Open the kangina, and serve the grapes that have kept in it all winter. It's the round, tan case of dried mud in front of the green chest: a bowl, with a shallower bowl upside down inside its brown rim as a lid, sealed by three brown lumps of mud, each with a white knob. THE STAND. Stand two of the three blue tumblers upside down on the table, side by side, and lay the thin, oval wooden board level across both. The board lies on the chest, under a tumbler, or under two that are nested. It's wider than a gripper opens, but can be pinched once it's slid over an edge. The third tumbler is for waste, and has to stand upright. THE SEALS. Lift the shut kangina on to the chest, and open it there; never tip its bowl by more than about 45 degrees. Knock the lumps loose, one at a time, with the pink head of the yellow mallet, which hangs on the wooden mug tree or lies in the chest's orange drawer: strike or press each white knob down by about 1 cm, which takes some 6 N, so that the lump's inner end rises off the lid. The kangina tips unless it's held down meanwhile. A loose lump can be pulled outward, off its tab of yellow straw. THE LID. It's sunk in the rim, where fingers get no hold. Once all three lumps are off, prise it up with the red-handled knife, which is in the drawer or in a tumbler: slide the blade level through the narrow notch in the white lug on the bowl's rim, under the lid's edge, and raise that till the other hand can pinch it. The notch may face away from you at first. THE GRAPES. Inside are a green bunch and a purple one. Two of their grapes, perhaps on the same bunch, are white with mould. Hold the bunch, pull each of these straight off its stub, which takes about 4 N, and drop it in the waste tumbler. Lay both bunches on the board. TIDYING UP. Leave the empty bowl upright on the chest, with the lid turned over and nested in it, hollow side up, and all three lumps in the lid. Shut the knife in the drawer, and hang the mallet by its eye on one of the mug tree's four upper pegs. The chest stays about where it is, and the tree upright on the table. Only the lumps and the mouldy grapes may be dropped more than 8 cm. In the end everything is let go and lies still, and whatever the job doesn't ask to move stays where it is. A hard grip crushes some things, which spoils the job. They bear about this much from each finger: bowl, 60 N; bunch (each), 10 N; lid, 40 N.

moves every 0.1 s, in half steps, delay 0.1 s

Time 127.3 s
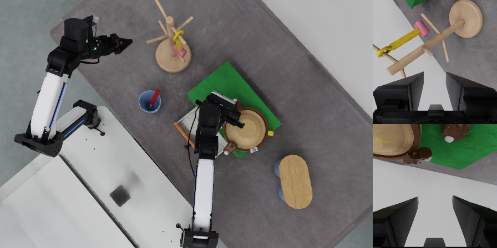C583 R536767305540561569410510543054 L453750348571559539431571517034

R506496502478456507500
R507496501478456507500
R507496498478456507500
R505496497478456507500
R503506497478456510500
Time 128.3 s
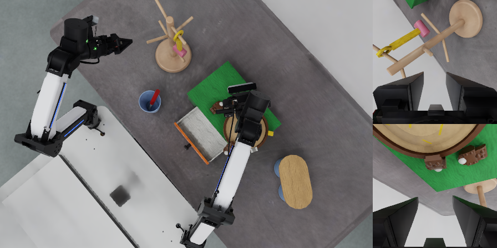C583 R544772306496584554401505484054 L453750348571559539431571517034

R494520498495480506500
R496524499495482506500
R497522497495486506500
R494510500498490506500
R493508499498492506500
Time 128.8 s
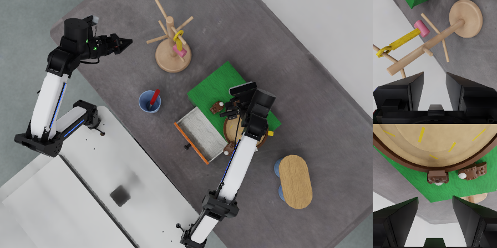C583 R545778305488587548404502472054 L453750348571559539431571517034

R493510499498492506500
R494512500498490506500
R494512500498490506500
R496510499498492506500
R493504499499494507500
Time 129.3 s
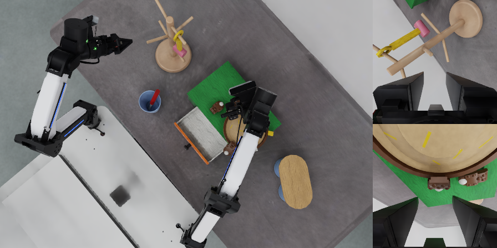C583 R545781305486588545406501467054 L453750348571559539431571517034

R490500499500496506500
R490498499500498506500
R493498499500498506500
R493496499
R492496501502498504500
R494498500
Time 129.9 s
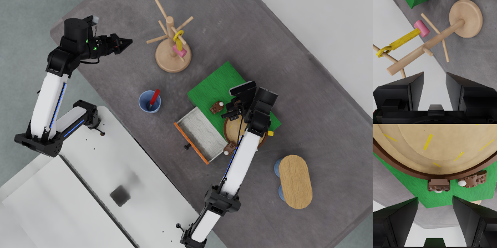C583 R545781305484588544406500466054 L453750348571559539431571517034

hold
hold
hold
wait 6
R499512502505500504500
R499522502509500505500
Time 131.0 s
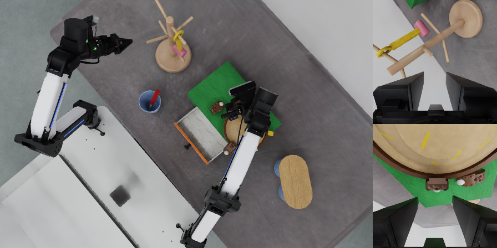C583 R544781305482588545406499465054 L453750348571559539431571517034

R500518506510500503500
R503512508507502501500
R500512506
R500514503
R500514503
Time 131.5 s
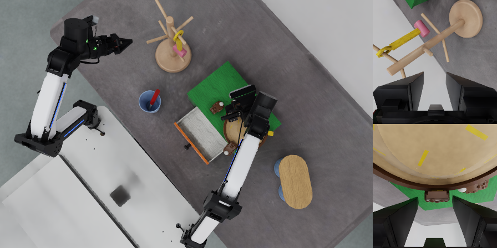C583 R544786305481586548406498466054 L453750348571559539431571517034

R500514503
R500510503
R499504502
hold
hold
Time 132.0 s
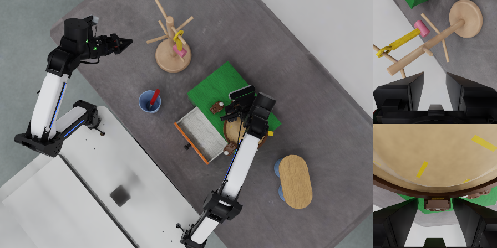C583 R544788305481585548406498466054 L453750348571559539431571517034

hold
hold
R500500500502500501474
R499500502503500500474
R502500501501500498485
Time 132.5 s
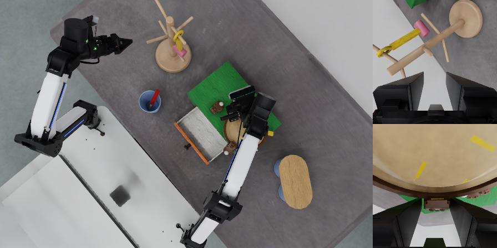C583 R544788305480585549406498466034 L453750348571559539431571517034

R504500501500500497494
R503500500498500499494
R503500500500500500494
R500500500500500500504
hold
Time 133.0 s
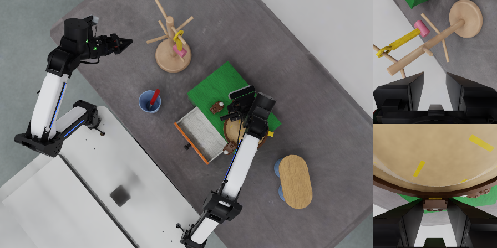C583 R544788305481585549406498466034 L453750348571559539431571517034

R497506510
R493514520
R490516531
R490516531
R494514516
R497502510
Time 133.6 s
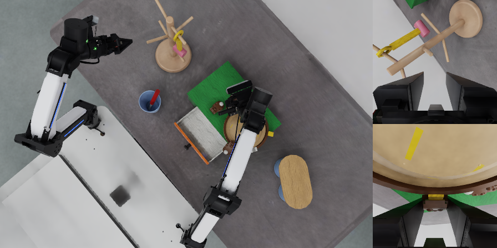C583 R542790311481584550406499465034 L453750348571559539431571517034

R497494510
R495478506
R496468499
R498480496
R497498495
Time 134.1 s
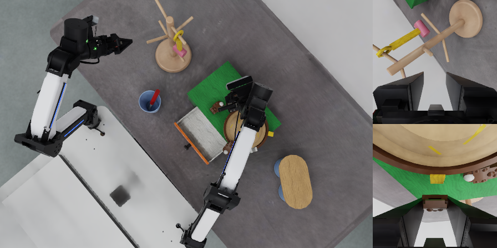C583 R542785313481584551406500465034 L453750348571559539431571517034

R498508496
R500508497
R498506499
R498506499
R498506499
R498504499
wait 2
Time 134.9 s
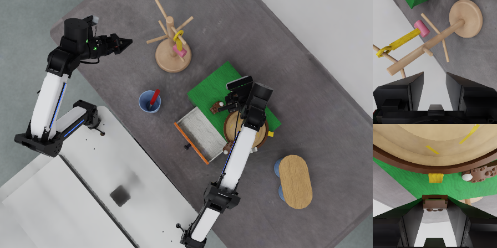C583 R542785312481585549406499466034 L453750348571559539431571517034

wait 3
R490492502506508500500
R483484504511514499500
R473464513521524497500
R469452518527530497500
R465456520528534495500
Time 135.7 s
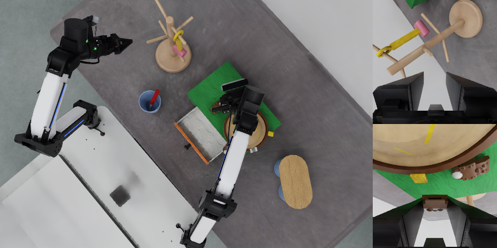C583 R537784312486583555403500476034 L453750348571559539431571517034

R467462519530536496500
R469470518530538496500
R472474518530538496500
R469482518530538496500
R470486516531538498500
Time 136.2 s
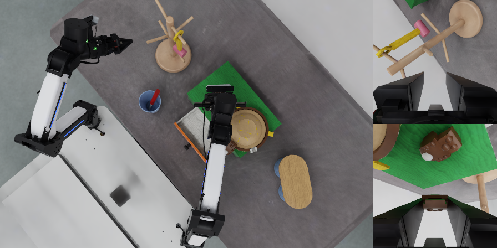C583 R527780314505571570400506502034 L453750348571559539431571517034

R470496516531538498500
R473500516532538496500
R473508516531538498500
R473512513531538498500
R477514512528536498500
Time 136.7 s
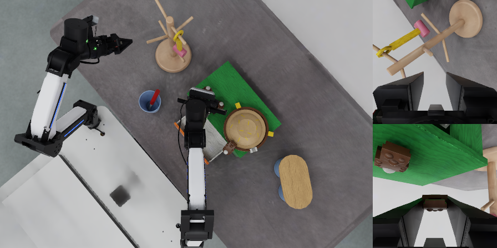C583 R517785316527557578405505529034 L453750348571559539431571517034

R484514510524530497500
R495500509518520497500
R498500506514516499500
R499502504514514499500
R497504503510512498500
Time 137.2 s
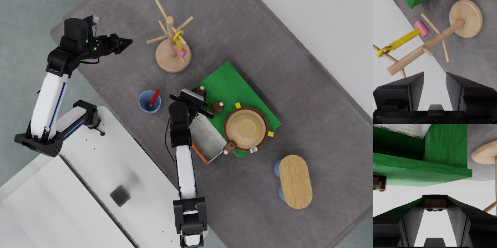C583 R512790318541547578411502545034 L453750348571559539431571517034

R500502503508508499500
R506500502506506500500
R506504502506504500500
R504506501504504498500
R504506501504504498500
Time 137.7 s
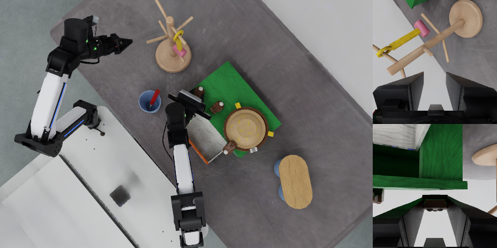C583 R512794318543545578412501548034 L453750348571559539431571517034

R504502501506504500500
R503496503506504500500
R504494501
R504494501
R504494501
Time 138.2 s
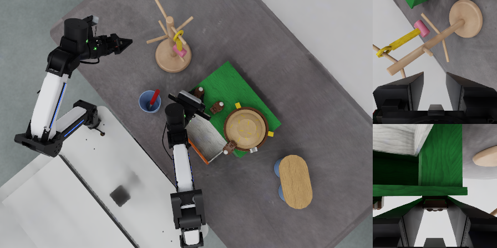C583 R512795318544544578413501549034 L453750348571559539431571517034

R504494501
R504494501
R503496500
R502496501
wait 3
R500500500500500500521
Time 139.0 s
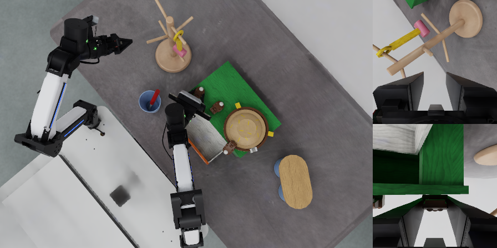C583 R512794318545543578413501550034 L453750348571559539431571517034

R500500500500500500521
R500498500500500500513
hold
hold
hold
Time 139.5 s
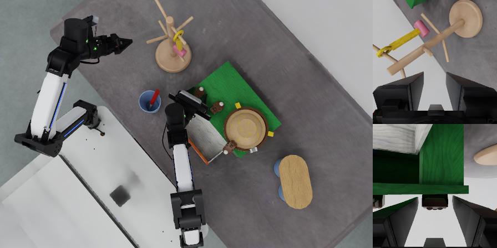C583 R512794318545543578413501550054 L453750348571559539431571517034

hold
R500478500
R501456498
R503450490
R509460481
R517468459494502500500
R523466440493504502500
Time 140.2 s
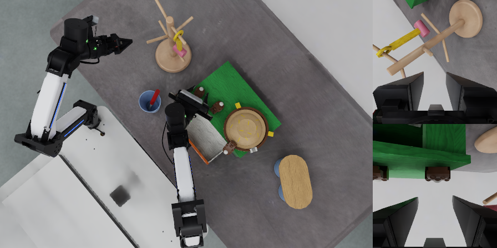C583 R513784316545542578413500550054 L453750348571559539431571517034

R526466433493504502500
R525470434496504502500
R522474435496504502500
R514484456
R514484456496502502500
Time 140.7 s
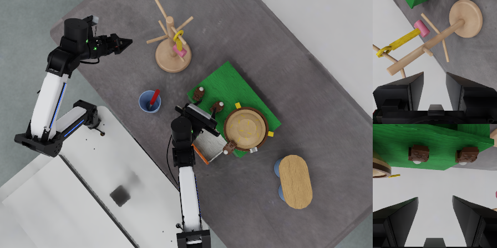C583 R519774302548544576415500553054 L453750348571559539431571517034

R520484443493504502500
R520478440495504503500
R524486439495504503500
R528496434493504502500
R527500441495504503500
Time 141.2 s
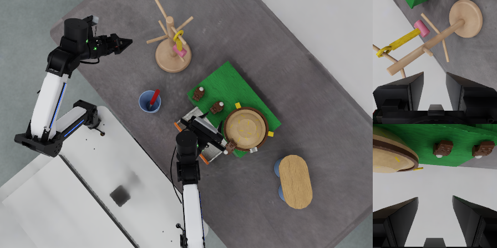C583 R525768287551547572418500557054 L453750348571559539431571517034

R526502443495504503500
R524504439493504505500
R524514444493504505500
R524526454493504505500
R522536466495504503500
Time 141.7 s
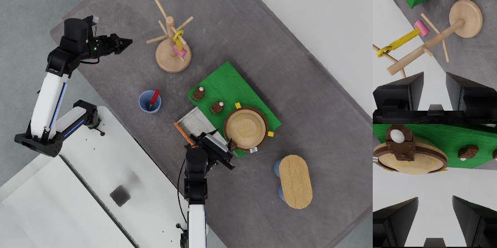C583 R532768275553549569421500561054 L453750348571559539431571517034

R518536473496504505500
R514530481
R509522487500502503500
R504514493
R504512493
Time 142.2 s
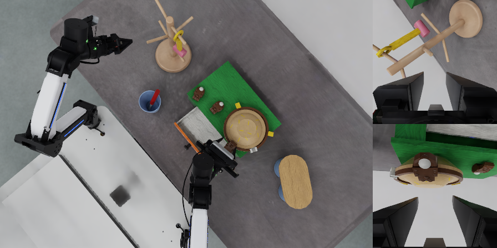C583 R536775269555552565423501564054 L453750348571559539431571517034

R504512493
R504512493500500503500
R502512494
R502512494
R502512494500500503500
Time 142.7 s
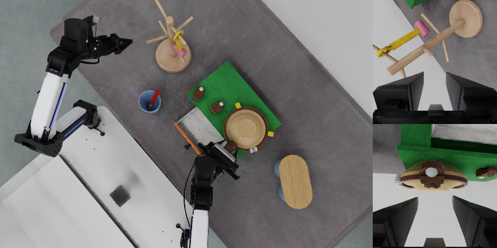C583 R538778267556553564424501565054 L453750348571559539431571517034

R500508497
R498504499
hold
hold
hold
hold
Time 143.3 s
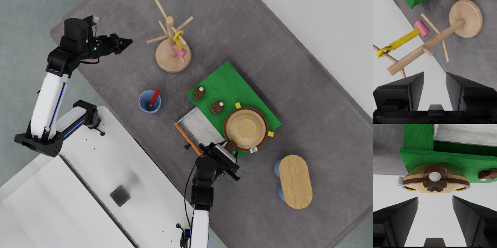C583 R538779266556553563425500566054 L453750348571559539431571517034

hold
hold
hold
R500512500
R500522500
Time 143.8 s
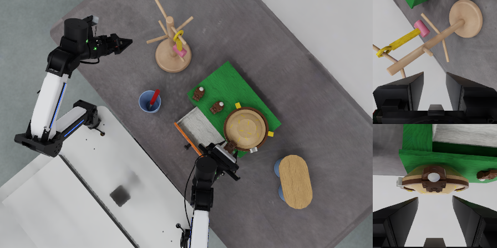C583 R538780266555553564424500565054 L453750348571559539431571517034

R499524502
R499518502
R499514502
R500514500
R500514500
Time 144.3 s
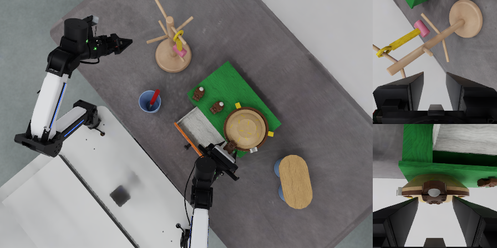C583 R538785266555554564424500566054 L453750348571559539431571517034

R499514502
R500510503
R502504501
hold
hold
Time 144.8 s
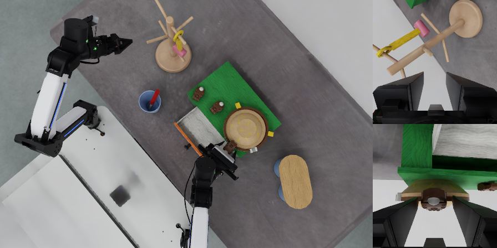C583 R538787266555553564424499566054 L453750348571559539431571517034

hold
R500500500498500499474
R500500500498500499474
R500500500498500499485
R500500500500500500494
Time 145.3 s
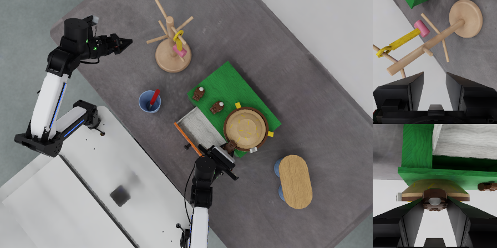C583 R538787266555554564425500566034 L453750348571559539431571517034

R500500500500500500494
R500500500500500500494
R500500500500500500504
hold
R492506491
R484512481
R480514475
R478516473
R486514480
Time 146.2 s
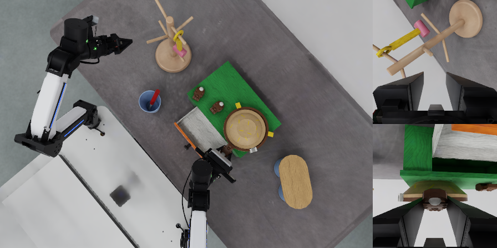C583 R535787263556552565425499566034 L453750348571559539431571517034

R489508482
R489500482
R493486486
R498470493
R501474498
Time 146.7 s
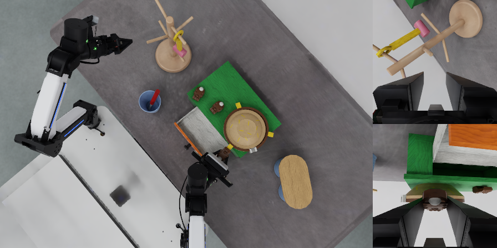C583 R533786260555554564424500565034 L453750348571559539431571517034

R501488498
R503498497
R503496500
R503494500
R503494500
R501496498
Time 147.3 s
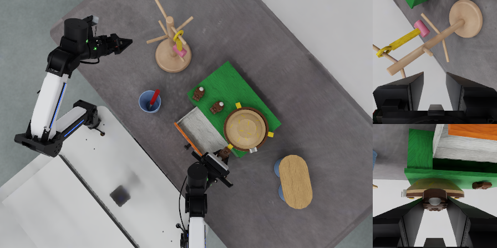C583 R533784260555554564424500565034 L453750348571559539431571517034

hold
hold
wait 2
R500474513497498500500
R501448527495496503500
R499428544492494506500
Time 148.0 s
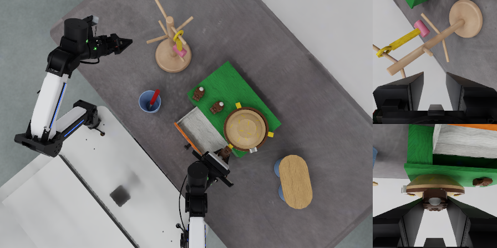C583 R533780262555554564425500566034 L453750348571559539431571517034

R495426551488492508500
R496440560485492508500
R495456564482490508500
R495478567481490510500
R494490569482490511500
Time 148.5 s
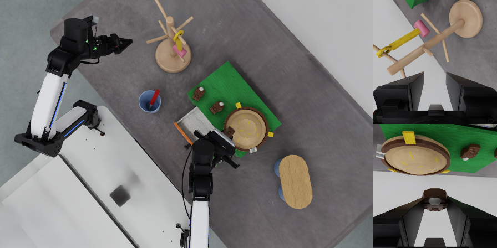C583 R533763277549561562422500563034 L453750348571559539431571517034

R496500554484490510500
R494508556484490510500
R495512564484490510500
R494516571485490511500
R497526568485490511500
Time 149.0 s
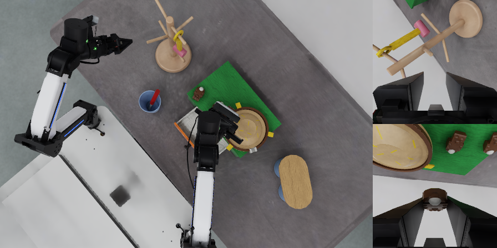C583 R533762294541571557418501558034 L453750348571559539431571517034

R495534567484490510500
R495534551485492508500
R495544546487492510500
R495552549488492508500
R494550540489494506500
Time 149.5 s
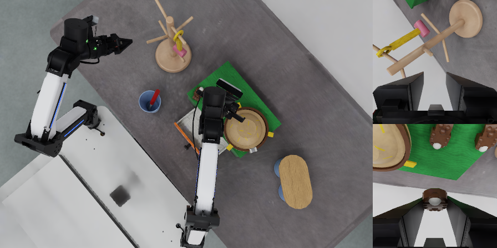C583 R533768308534578552416501554034 L453750348571559539431571517034

R497560531489494506500
R497566531492494506500
R497572534492494506500
R497566531495494506500
R496554526496496505500
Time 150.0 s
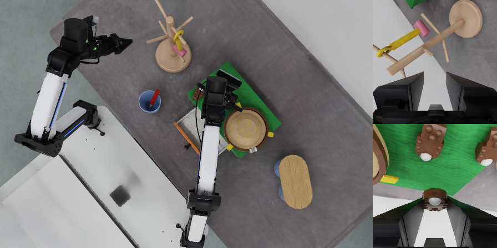C583 R533782315530583547414501552034 L453750348571559539431571517034

R496544523
R497542519497496503500
R497530513
R497526510
R498528506
